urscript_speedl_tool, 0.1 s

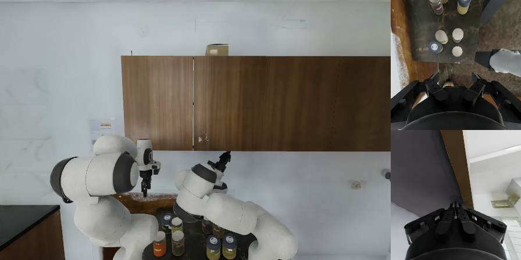R 236 292 1070, 52 -81 28, 29 -15 -95, 1. L -294 506 902, 1 100 2, 6 2 -100, 85. Camera 919, 0 14 99, 100 0 0

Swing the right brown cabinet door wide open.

speedl(in_tool([0.008, 0.029, -0.011, -0.03, 0.01, -0.02]), a=5) # right
rq_move(254) # right
speedl(in_tool([0.000, 0.000, 0.000, 0.00, 0.00, 0.00]), a=5) # left
rq_move(0) # left
